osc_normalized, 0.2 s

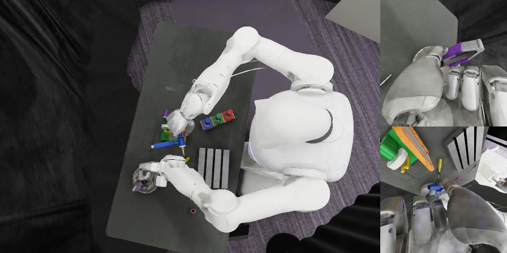R 466 44 208, -6 16 -98, -95 -31 1, 13, tips -47 -78 195, -46 -99 193, -28 -72 101, -7 -73 95, 13 -82 86. L 621 284 108, 46 82 -35, 87 -49 -1, 37, tips -49 68 196, -49 116 197, -26 75 101, -7 77 96, 12 80 85. Camera 393 244 1402, 3 -20 -98, -99 -14 0

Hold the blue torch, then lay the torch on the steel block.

[0.000, 0.000, 0.000, 0.000, 0.000, 0.000, 1.00, 0.000, 0.000, 0.000, 0.000, 0.000, 0.000, 0.000, 0.000, 0.000, 0.000, 0.000, 0.000, 0.000, 0.000, 0.000, 0.001, -0.001, -0.102, 0.000, 0.000, 0.000, 1.00, 0.000, 0.000, 0.000, 0.000, 0.000, 0.000, 0.000, 0.000, 0.000, 0.000, 0.000, 0.000, 0.000, 0.000, 0.000]
